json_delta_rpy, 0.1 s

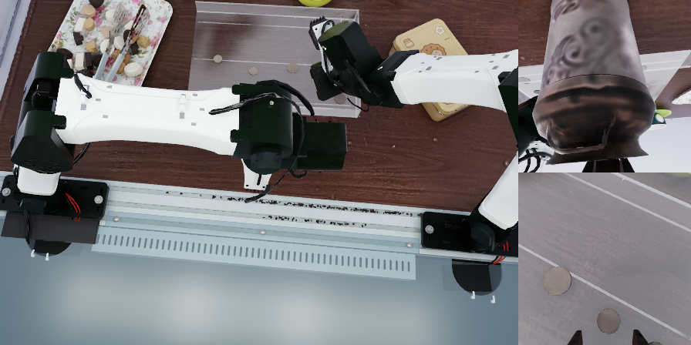R 309 -96 32, 54 29 -79, 51 -86 3, 34. L 132 17 166, 61 5 -79, 0 100 7, 17. Camera -166 5 817, 30 1 -95, 9 -100 2

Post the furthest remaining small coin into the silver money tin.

{"right": {"position": {"x": 0.0, "y": 0.2, "z": -0.3}, "rotation": {"roll": -0.1, "pitch": 0.0, "yaw": 0.0}, "grip": 0.37}, "left": {"position": {"x": 0.6, "y": -0.4, "z": -1.6}, "rotation": {"roll": 0.0, "pitch": -0.1, "yaw": 0.2}, "grip": 0.14}}
